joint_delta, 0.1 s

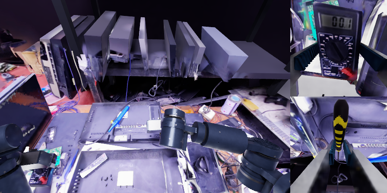R joints 152 -102 12 73 35 -92 75, 546 -79 110, 41 3 -91, -5 100 0, 16. L joints 59 112 -95 -118 34 132 13, 374 444 100, 21 3 -98, 14 -99 0, 73. Torso joints 567. Base. Camera 151 -1 719, 73 1 -68, 0 -100 -1

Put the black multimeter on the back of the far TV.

R500500500500500500500486 L500500500500500500500490 B509503500
